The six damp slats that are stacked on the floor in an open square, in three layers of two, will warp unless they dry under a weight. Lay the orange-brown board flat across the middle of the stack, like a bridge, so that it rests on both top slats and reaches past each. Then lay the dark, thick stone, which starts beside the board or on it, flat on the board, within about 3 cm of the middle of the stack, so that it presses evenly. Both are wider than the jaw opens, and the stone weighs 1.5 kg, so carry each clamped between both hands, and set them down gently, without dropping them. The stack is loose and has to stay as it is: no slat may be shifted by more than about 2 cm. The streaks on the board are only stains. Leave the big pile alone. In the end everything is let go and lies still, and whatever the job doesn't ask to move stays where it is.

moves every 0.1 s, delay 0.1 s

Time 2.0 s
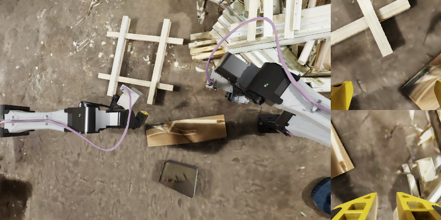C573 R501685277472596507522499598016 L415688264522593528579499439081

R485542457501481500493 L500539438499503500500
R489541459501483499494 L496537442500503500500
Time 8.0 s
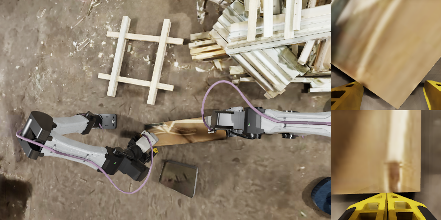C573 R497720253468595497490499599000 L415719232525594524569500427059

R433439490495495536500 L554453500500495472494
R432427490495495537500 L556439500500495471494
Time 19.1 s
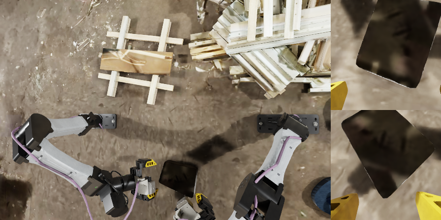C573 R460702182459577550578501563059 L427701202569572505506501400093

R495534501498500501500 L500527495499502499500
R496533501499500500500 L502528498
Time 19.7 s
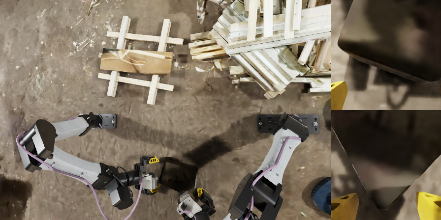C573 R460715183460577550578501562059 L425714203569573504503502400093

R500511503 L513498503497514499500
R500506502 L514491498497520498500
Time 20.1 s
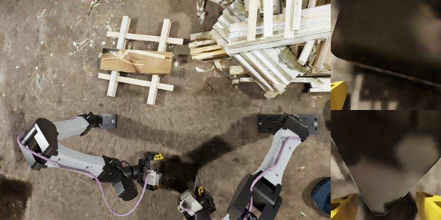C573 R460718183460577550578500563059 L427718205567574495492501400093

R500504503501499499492 L515486498498522496500
R500501501500499499486 L512489494499514496500
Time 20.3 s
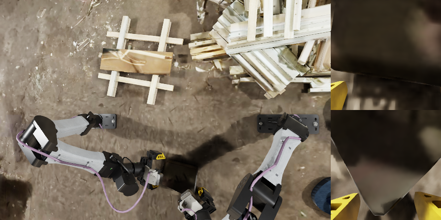C573 R460718183460577550578500563054 L428718206565575487481500402093

R500498498500499500490 L508492491499506497500
R499497498500500500494 L506492492499501497500
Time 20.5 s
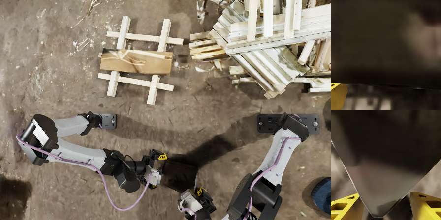C573 R460719184460577550578500563043 L429717205564575483474500403093

R499497498 L506492493499500497500
R499497498 L507492494499500497500
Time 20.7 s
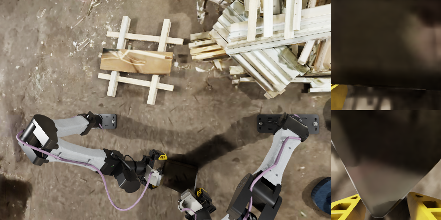C573 R460718183460577550578500563042 L429717205565574483474501403093

R500497499 L507492494498500497500
R500497499 L508492494498500498500
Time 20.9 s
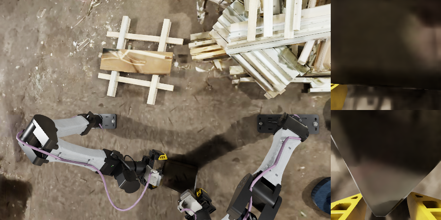C573 R460718183460577550578500563042 L429717205565574484474501403093

R500498499 L507492494498500498500
L507493495
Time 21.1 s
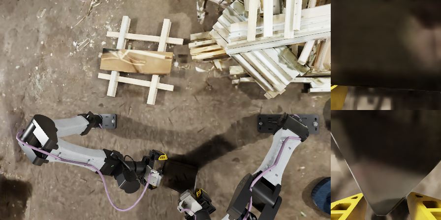C573 R460718183460577550578500563042 L430717205565574483474501403093

L504497498
L503498497
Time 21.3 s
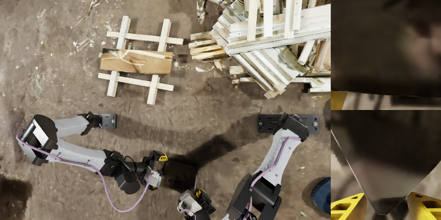C573 R460718183460577550578500563042 L430716205566573483474501403093

L503497497
L502498498
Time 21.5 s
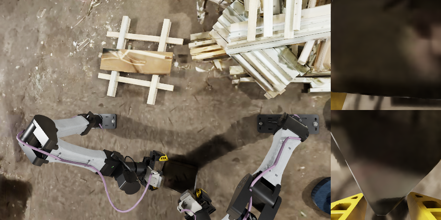C573 R460718183460577550578499563042 L431716205566573483475501403093

L502498498
L501497497
L501498497
L501498497
L501498498
L501498497
L501498497
L501498498
L502498498
R500500500499500501495 L504495497499500498500
R499499501500500501495 L506493496
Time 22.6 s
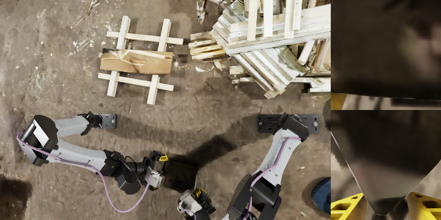C573 R460718183460577550578499563041 L431716205566574484475501403093

R499499501500500501490 L505494497498500498495
R499499501500500501490 L503495497498500498495
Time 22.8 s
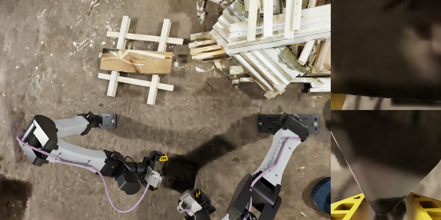C573 R460718183460577550578500563035 L431716205566574484475501403093

R487490509502501506490 L516474486492501489490
R476481517505501512492 L529453475485501481495
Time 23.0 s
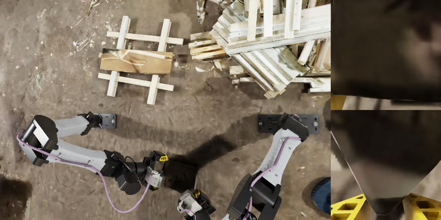C573 R460718183460577550578500563032 L431716205566574484475501403093

R473473520507501514495 L535441472482500477495
R469465523508501517495 L540429469479500473495
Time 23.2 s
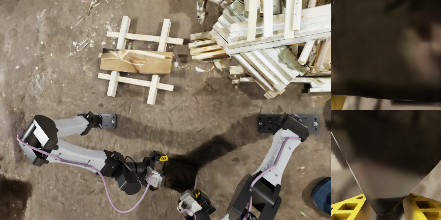C573 R460718183460577550578500563032 L431716205566574484475501403093

R469447524509501518505 L542412468478499471505
R469430526510501520500 L544396466477499469500
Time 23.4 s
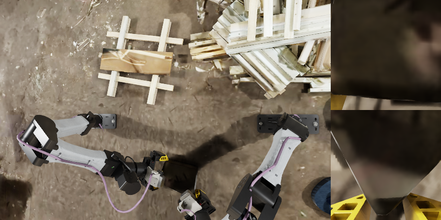C573 R460718183460577550578500563032 L431716205566574484475501403093

R468415526509501520500 L542385467477500470500
R468401528508500521500 L540375470478500470500
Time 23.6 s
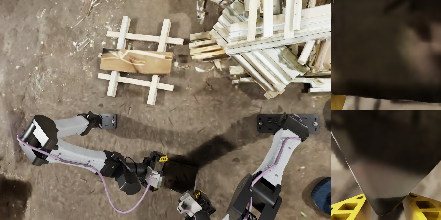C573 R460717182460577550578500563032 L431715204565574483475500403093

R466400538508500522500 L540371482479501469500
R466404548508499522500 L541371492480501467500
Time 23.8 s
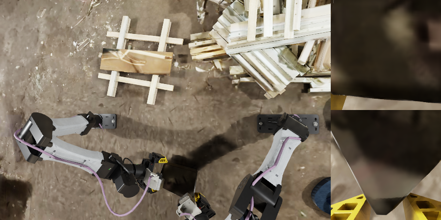C573 R460711181459577549578502562032 L431710203565574482474498403093

R463411562508498523500 L537382508483503467500
R461420573509498523500 L534394522486503467500
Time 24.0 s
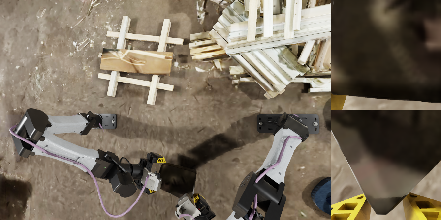C573 R460705183458578547578504563032 L431704205565574479474496403093

R459426581510499524500 L530400531489504467500
R456430583510499524500 L527405533490506466500
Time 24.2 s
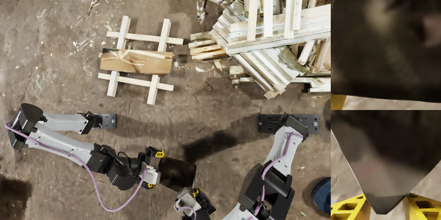C573 R461700191458578546577504564032 L432699213565573480475495403093

R454431582510499525500 L525407533492507466500
R454429580510499526500 L525408533493507465500
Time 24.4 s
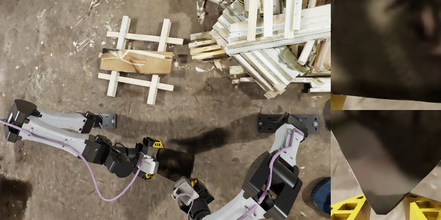C573 R460698201458578545577504564032 L431696222565574481476496403093

R453429578510500528500 L524410532494508464500
R451429576509500529500 L523412532495510464500
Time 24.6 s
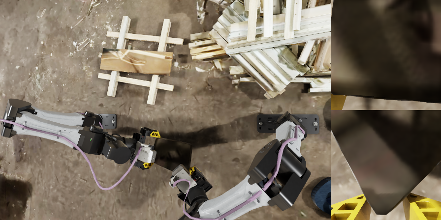C573 R459695211458579545576503565032 L429694232565574482477497403093

R449430575508500530500 L521417533497511464500
R446430572507500531500 L520421533499513464500
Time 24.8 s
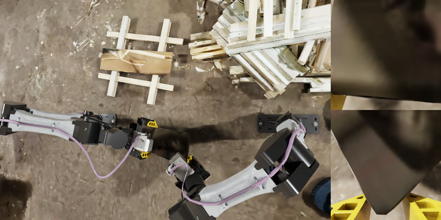C573 R457693221457578545575502566032 L427692242565574484478497402093

R443431570506500533500 L518427532501514465500
R440431568505500534500 L516432531502515466500
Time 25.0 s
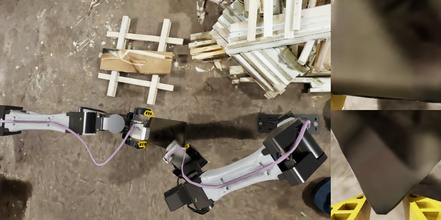C573 R455691231457578546574501567032 L425690251566574485480498402093

R437429567505500536500 L514437531503516467500
R434425566505500537500 L511440531504518468500
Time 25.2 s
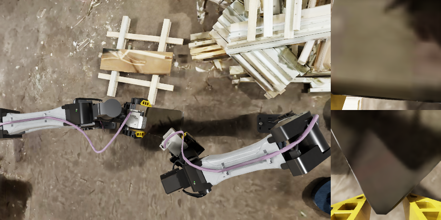C573 R453691241457578545573501569032 L423690261566574487482499402093

R432422565506499539500 L510445532504518469500
R430419565506498540500 L510448532504519471500
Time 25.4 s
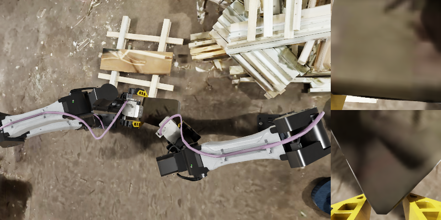C573 R450691251457578545572500569032 L419690270567573488483499401093

R426417564507498541500 L508451531504518473500
R423415563508497541500 L506453531504519474500
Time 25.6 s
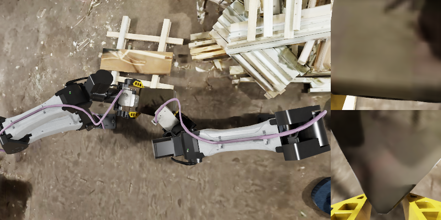C573 R447691260456578545571499570032 L416690279568573489485498401093

R419411563509497543500 L502455530503518475500
R415407563510496543500 L498458529503517476500
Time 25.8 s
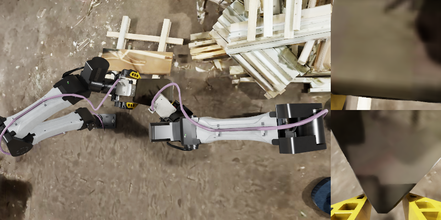C573 R444691270455578545570499571031 L413691288568573490487498401093

R415403562510495543500 L496458526501516476500
R415399561512494543500 L495459525500514476500
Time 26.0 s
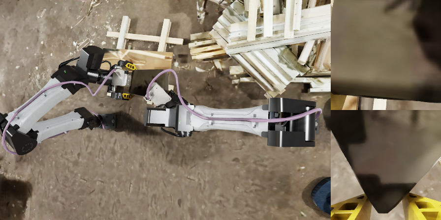C573 R440691279455577544570499572031 L408691296568573491488498401093

R416398560513494543500 L494460523499513476500
R416397560514493542500 L494461522498511476500
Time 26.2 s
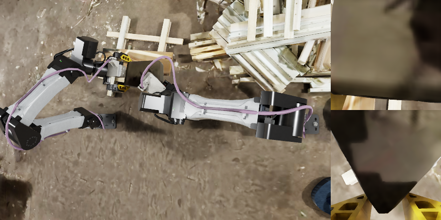C573 R435691288454577544569499572031 L403691305568573491490498401093

R417396558514493542500 L494462521498510477500
R418394557514493541500 L494463521497508477500
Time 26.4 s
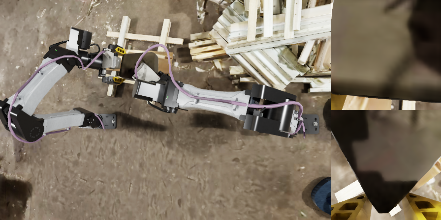C573 R430691296453577544568500573031 L398691313568573492491498400093

R421394552515494542500 L498466517497507476500
R424393546515494543500 L502469514497506476500
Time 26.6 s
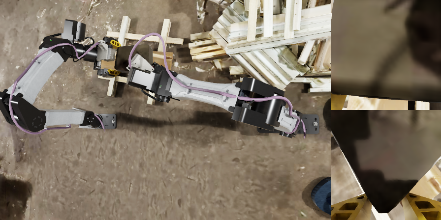C573 R425691304453577543567499574031 L392691320568573493492498400093

R430399535515495544500 L511479503497506476500
R434403528515496545500 L517488496498506476500
